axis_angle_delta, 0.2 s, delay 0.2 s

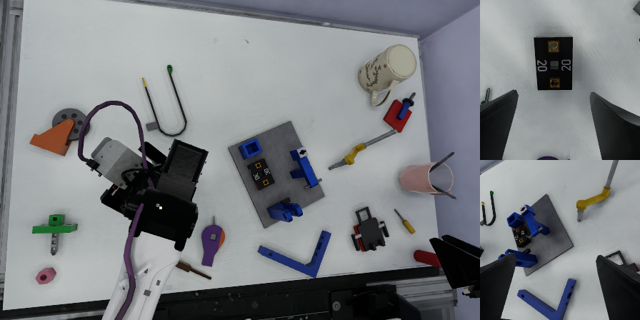R 198 -297 267, 91 18 -38, -3 -86 -50, 82. L 317 249 83, 32 41 -85, 81 -58 2, 76. Camera 297 199 700, 12 -23 -97, -2 -97 23

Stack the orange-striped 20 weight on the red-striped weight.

right position: 0.0 0.0 0.0; rotation: 0.25 -0.30 0.92 0.1
left position: 0.0 0.0 -0.7; rotation: 0.17 0.98 -0.11 1.0; gripper: 7.6
